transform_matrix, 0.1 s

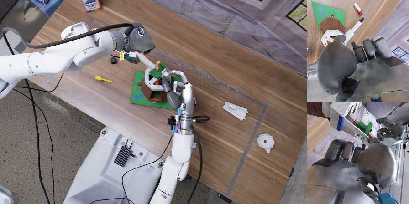R 564 -54 287, 26 96 2, -96 26 2, 11, tips -32 -156 233, -32 -175 235, -13 -152 139, 9 -147 136, 26 -157 126. L 586 62 292, 5 12 -99, 97 -22 3, 27, tips -35 140 238, -35 175 237, -12 143 142, 9 141 144, 23 151 131. Camera 318 -134 956, 20 11 -97, 48 -88 0
right matrix: -0.011 -0.965 0.263 0.564 0.023 0.262 0.965 -0.054 -1.000 0.016 0.019 0.287; gripper: 0.011; thumb: -0.032 -0.156 0.233; index: -0.032 -0.175 0.235; middle: -0.013 -0.152 0.139; ring: 0.009 -0.147 0.136; little: 0.026 -0.157 0.126
left matrix: 0.220 0.974 0.054 0.586 0.967 -0.225 0.117 0.062 0.126 0.027 -0.992 0.292; gripper: 0.027; thumb: -0.035 0.140 0.238; index: -0.035 0.175 0.237; middle: -0.012 0.143 0.142; ring: 0.009 0.141 0.144; little: 0.023 0.151 0.131

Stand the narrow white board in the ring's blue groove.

right matrix: -0.010 -0.965 0.263 0.564 0.023 0.263 0.964 -0.054 -1.000 0.016 0.020 0.287; gripper: 0.000
left matrix: 0.194 0.979 0.055 0.580 0.976 -0.198 0.088 0.091 0.097 0.037 -0.995 0.294; gripper: 0.030; thumb: -0.035 0.141 0.237; middle: -0.012 0.144 0.142
